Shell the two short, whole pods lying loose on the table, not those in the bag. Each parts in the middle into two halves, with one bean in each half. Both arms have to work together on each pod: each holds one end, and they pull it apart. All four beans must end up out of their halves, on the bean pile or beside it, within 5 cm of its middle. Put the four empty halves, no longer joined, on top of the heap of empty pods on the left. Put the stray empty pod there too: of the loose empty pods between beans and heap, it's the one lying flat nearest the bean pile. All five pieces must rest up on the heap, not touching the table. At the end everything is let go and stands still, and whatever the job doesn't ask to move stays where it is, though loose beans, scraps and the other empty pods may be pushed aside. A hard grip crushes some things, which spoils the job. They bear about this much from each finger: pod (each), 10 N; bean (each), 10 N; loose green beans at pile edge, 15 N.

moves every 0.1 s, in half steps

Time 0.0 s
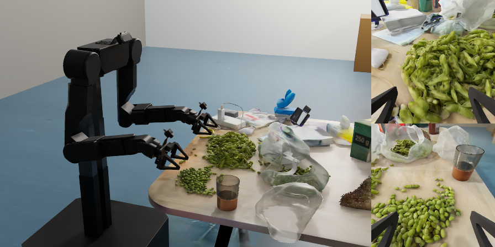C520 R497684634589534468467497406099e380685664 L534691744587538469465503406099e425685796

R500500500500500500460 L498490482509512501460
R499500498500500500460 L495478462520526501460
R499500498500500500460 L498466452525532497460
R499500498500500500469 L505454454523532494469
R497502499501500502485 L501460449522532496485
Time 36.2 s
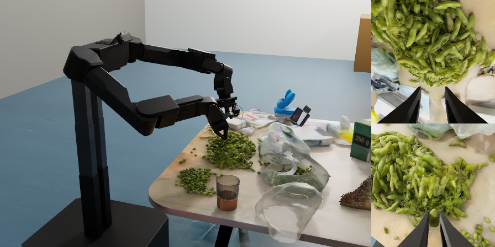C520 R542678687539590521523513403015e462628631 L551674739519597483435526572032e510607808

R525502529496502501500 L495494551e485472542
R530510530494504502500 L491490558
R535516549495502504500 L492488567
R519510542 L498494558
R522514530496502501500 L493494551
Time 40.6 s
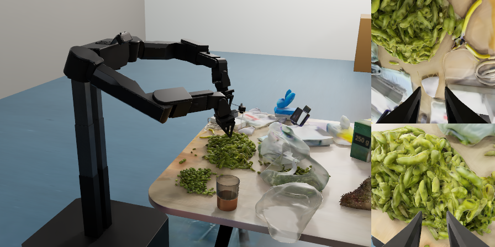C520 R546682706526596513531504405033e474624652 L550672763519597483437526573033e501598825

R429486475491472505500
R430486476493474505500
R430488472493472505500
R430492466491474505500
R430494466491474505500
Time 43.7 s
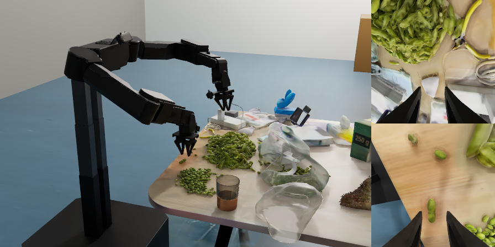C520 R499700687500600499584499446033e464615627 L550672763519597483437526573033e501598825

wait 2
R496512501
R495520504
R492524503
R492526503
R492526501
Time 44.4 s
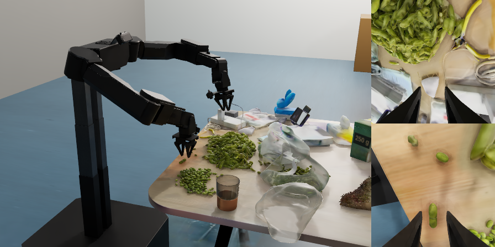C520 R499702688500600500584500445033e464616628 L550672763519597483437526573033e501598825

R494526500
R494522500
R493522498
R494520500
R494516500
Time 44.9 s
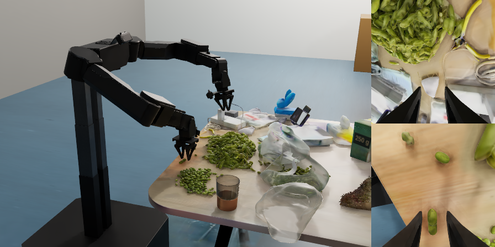C520 R499705687500600500583500445033e464617629 L550672763519597483437526573033e501598825

R494512500
R494510500
R494510500
R494510500501498502489
R494510500501498502489
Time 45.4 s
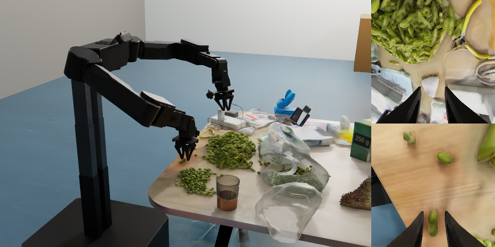C520 R498706688500600500584500446025e464618629 L550672763519597483437526573033e501598825

R496508499500500500494
hold
hold
hold
R498500501500500500490
R498500501500500500490
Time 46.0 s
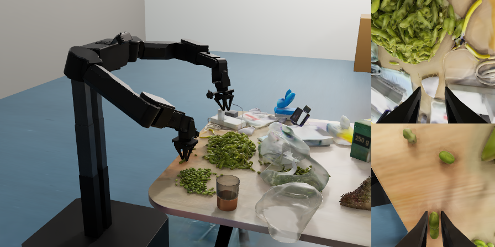C520 R498706688500600500584500446016e464619629 L550672763519597483437526573033e501598825

R498500501500500500495
hold
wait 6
R499486498 L486496473496502495500
R500470500 L472494446492504490500
R503458501 L460494430490510491500
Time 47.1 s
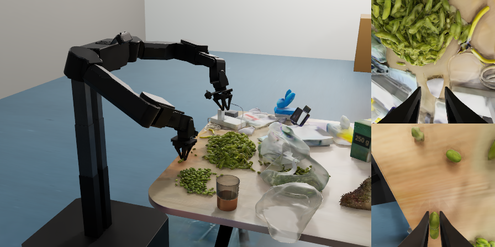C520 R496705688499600499585500447014e464618628 L548670757524595480438531572033e501599825

R510464498 L467502457495508498500
R516458486506512500500 L468502454494508496500
R515456476512522504500 L465498438490508491500
R522450467512524504500 L451502424489512493500
R520460474506516500500 L461504446495510498500
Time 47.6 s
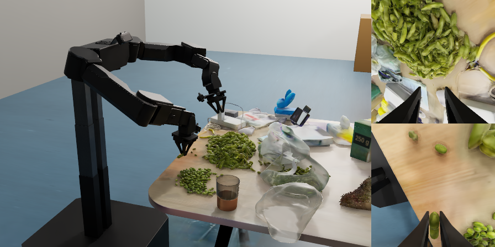C520 R497698686495600505578507438014e461616624 L540670746529592473444539573033e502602824

R524468472508516499500 L465504449494508496500
R519470465511520502500 L464502443491506493500
R526470448512526504500 L448506427491512493500
R522478460507518502500 L459504445492510496500
R528480460506520500500 L460504449492508496500e506534481
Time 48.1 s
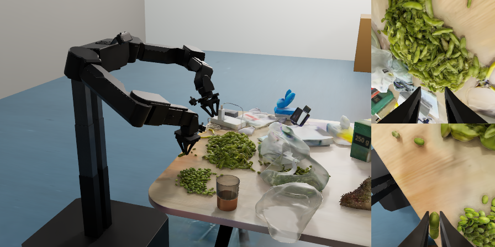C520 R499695680493599513570514430014e457614618 L534670734533588467450546573033e504606820

R526478459510522503500 L465502445491506493500e507540478
R530478442510528505500 L447506424489510493500
R523486453507520502500 L459504445492510496500
R523486458506520500500 L463504452492510496500
R522486460510522503500 L468504448492504490500
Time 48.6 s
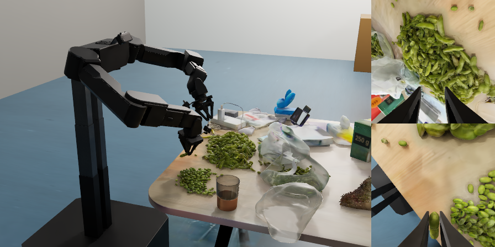C520 R502692673492597521558522422014e453613614 L527670723538584461456554572033e506612815

R525486446512526504500 L451508430490508491500
R520494455508520504500 L456506444492512496500
R518496455508520504500 L461508452495510498500
R519492459513522506500 L466508448493504492500
R524492442513528506500 L453512434491508493500
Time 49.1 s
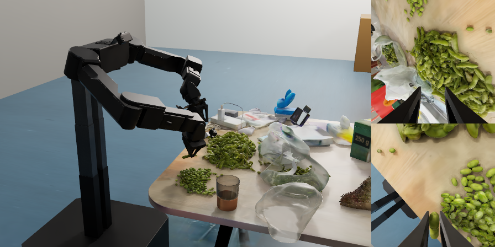C520 R505691666491594532545532417014e449614611 L521670710545577455463562569033e508618807

R518494451505522502500 L452514449495510498500
R516496456505520502500 L460512455496508495500
R517494458512522504500 L464512447493506492500
R523494445513528506500 L450518431491510493500e496554442
R518496449506522504500 L457516452495508498500e495542457
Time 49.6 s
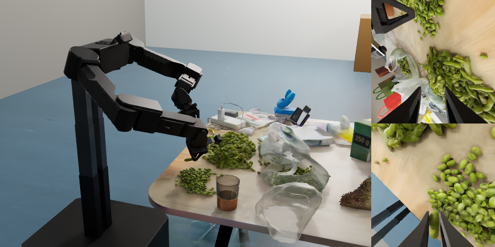C520 R508691656493591540527541413014e446615609 L511672695546570446473569567033e509627794

R517496453507520502500 L463514456496506499500
R519494457512522504500 L468508446493506492500
R519498440511528507500 L462512431490506491500
R516498450508520504500 L461522452496506499500
R515498454507520502500 L473526461499504496500
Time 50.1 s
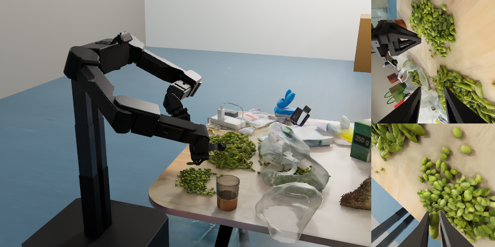C520 R511691649495588548513548413014e444616608 L503673682547564439481575564033e508634782

R518500455512524504500 L482520449495502491500
R519504446513526506500 L468528435495504493500
R516504456506520504500 L466524453497506497500
R511498479502510499500 L478526457497504497500
R509490495 L487526447495502491500
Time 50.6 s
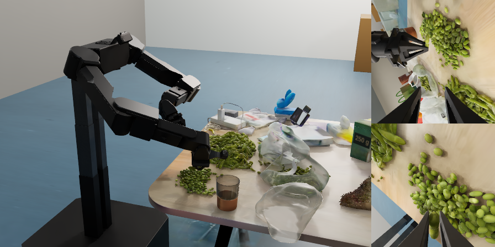C520 R513693641498585552500552415014e443618608 L499675670550556434490580559033e506639772

R508490497e504488499 L481536435497504492500
R508490497e504486501 L472526451497506499500
R504492494 L493530458498502494500e481526464
R511486496 L509534448495502491500e480524463
R508488497 L510548445498500494500
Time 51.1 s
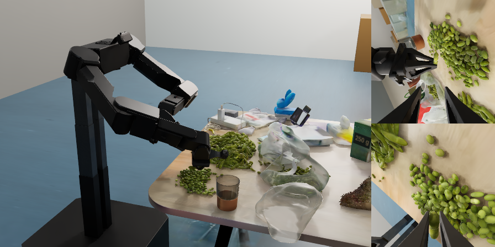C520 R513693642499585553500553415014e444617608 L497679657551548428498584555033e503643762

R503494497 L499532456498502494500
R501498497 L509532471
L520532480
R499502496 L520530480
L512524481
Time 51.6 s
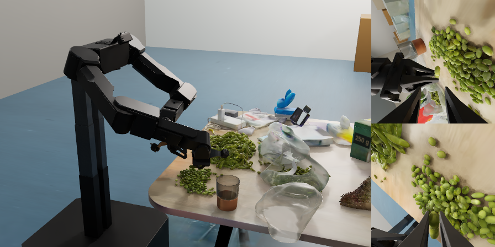C520 R514692642499584554500554416014e444617608 L499684650551547427499584554033e502644756

R501500496 L507518485
L509516488
L508514487
L508514487
L508514487
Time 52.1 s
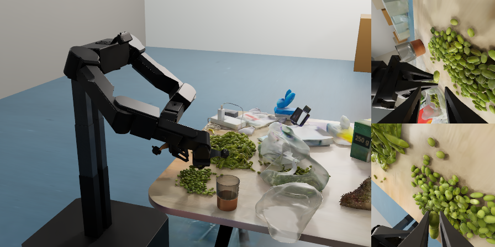C520 R514692642499584554500554416014e444617608 L501686647550547428499584554033e501644753

L508516487
L505514492
L501510496
L499506498
L499506498
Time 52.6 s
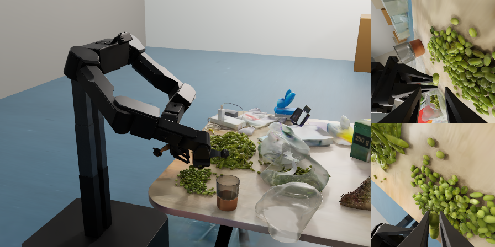C520 R514692641499584554500554416014e444617608 L502687646551547428499584554033e500644752

L499504498
hold
hold
hold
L505514492
L510522486
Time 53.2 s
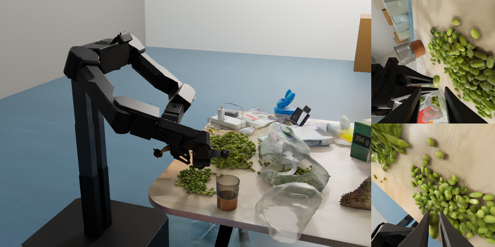C520 R514692641499584554500554416014e444617608 L502688645551546427500584554033e500644751

L510522492
L511516494
L511512490
L510510488
L505506492
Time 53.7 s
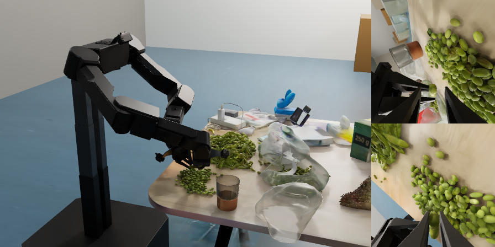C520 R514692641499584554500554416014e444617608 L504692641551547428499584554033e499644748

L509506495
L508508493
L507506491
L505504492
L506502494
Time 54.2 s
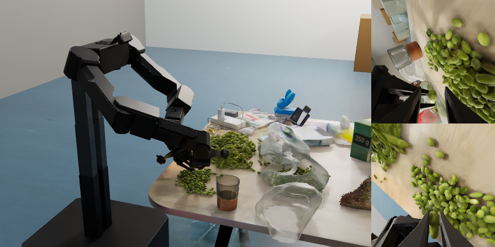C520 R514692641499584554500554416014e444617608 L506693640551547428499584554033e498644746

L506502498
L504500501
hold
hold
L502496499500500500490
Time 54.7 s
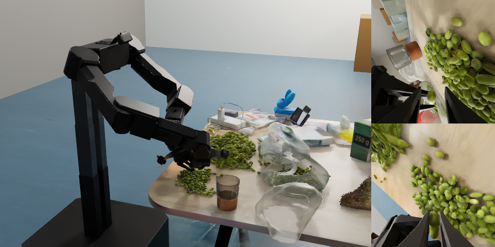C520 R514692641499584554500554416014e444617608 L506693640551547428499584555031e498644746

L502496499500500500490
L502496499500500500483
L500498500500500500490
L500498500500500500495
hold
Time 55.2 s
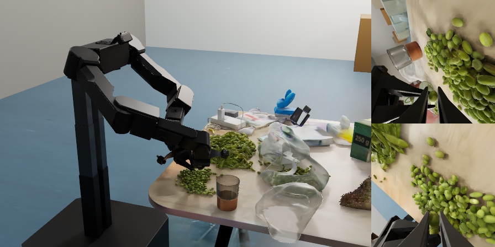C520 R514692641499584554500554416014e444617608 L506693639551547428499584554013e498644745

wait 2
R504500501 L496500499
R509500501 L492500501
R515500501 L487500500
R519500500 L483498500
R516500496500502483500 L484500502500502517500
R507500502500500466500 L482502502498502535500
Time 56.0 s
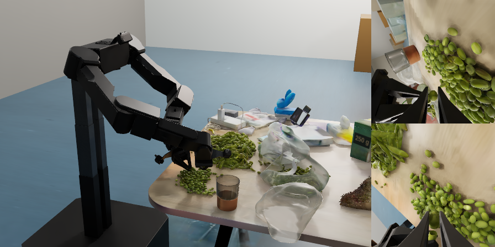C520 R518692640509584554503554416014e443617608 L503694639546552428494583556013e498644745

R489502504502496463500 L493494505497498539500
R475510496502496465500 L499492504497498539500
R476514504500496466500 L508496510497496537500
R481508511502496465500 L513498512498494537500
R483504512503496463500 L515500512499496539500
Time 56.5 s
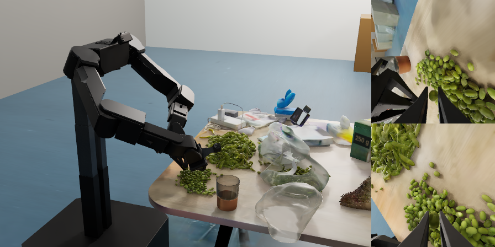C520 R517691637538576553522548415014e431618601 L498693639523564427465576555013e499645748

R481506507502496463500 L519502510499496539500
R479508507500496466500 L528502513500492536500
R482506509500498466500 L529504515503492537500
R483504512502496465500 L529502511503494537500
R483504511502496465500e460532495 L532498507500492536500
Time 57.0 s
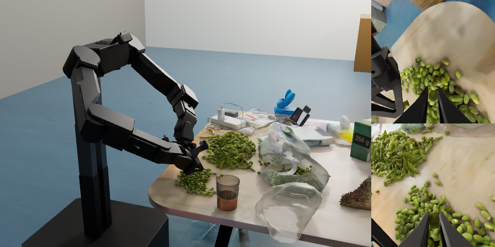C520 R515691636562558553539536415014e422622598 L497694640498569428440557556013e499644750

R486508509501498480500e474526499 L534496505500492519500
R489508510 L525498504499494504500
R496500512 L513498502
R498498511 L511498500
R498498511 L511498500
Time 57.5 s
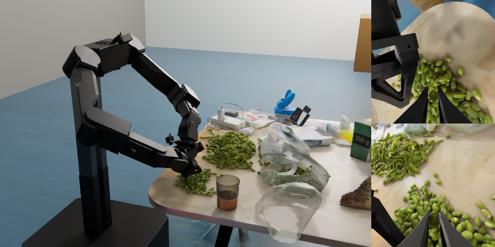C520 R513692636564554554540535416014e419625598 L499694640495569428436554555013e500644750

R498498511 L511498502
R498500507 L509498501
R499500504 L507498502
L505500502
L505500502
L505500502
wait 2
L518480519508498497500
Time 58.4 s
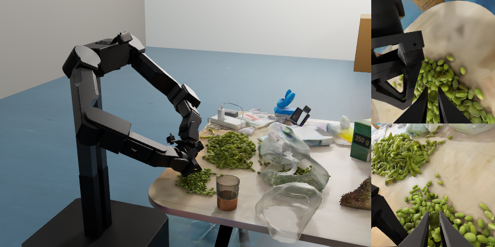C520 R513692637564554554542535416014e419625598 L500694641496570429435553555013e501643751

L529460534513498495500
L536440536508498493500
L533444537507500495500
L524460542508502497500
L533468545509498495500
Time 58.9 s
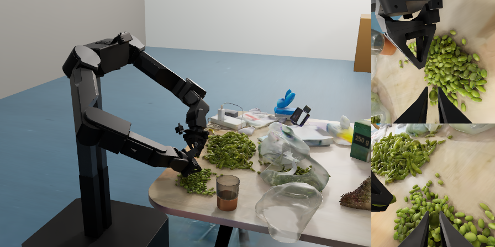C520 R513692637564554554542535416014e419624598 L511685653502578437435548558013e506637757

R501488502496502506500 L537472550511498496500
R501476504493502509500 L537474548511500496500
R503460508492498507500 L537476548509500495500
R512452504491500505500 L537480550509500495500
R513454508491502505500 L538486552511498496500
